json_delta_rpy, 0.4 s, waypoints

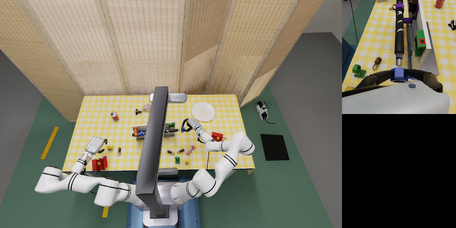R 437 -168 212, -6 72 -69, 100 9 0, 16, tips -7 80 131, -5 120 138, -14 89 85, -32 88 81, -51 93 79. L 331 373 193, 19 -32 -93, 87 -39 31, 32, tips 13 68 134, 16 123 141, 20 86 84, 37 87 77, 56 94 73. Camera -163 -44 1365, 53 -3 -85, -5 -100 1

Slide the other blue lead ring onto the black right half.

{"right": {"position": {"x": -0.8, "y": 7.4, "z": -0.3}, "rotation": {"roll": 0.2, "pitch": 0.2, "yaw": 0.0}, "grip": 0.00, "thumb": {"thumb_x": 0.0, "thumb_y": -0.1, "thumb_z": 0.0}, "index": {"index_x": 0.0, "index_y": -0.1, "index_z": 0.0}, "middle": {"middle_x": 0.0, "middle_y": 0.0, "middle_z": 0.1}}, "left": {"position": {"x": 0.0, "y": -0.1, "z": 0.2}, "grip": 0.36, "thumb": {"thumb_x": 0.0, "thumb_y": 0.4, "thumb_z": -0.1}, "index": {"index_x": 0.0, "index_y": -0.2, "index_z": -0.1}, "middle": {"middle_x": 0.0, "middle_y": 0.0, "middle_z": -0.1}}}
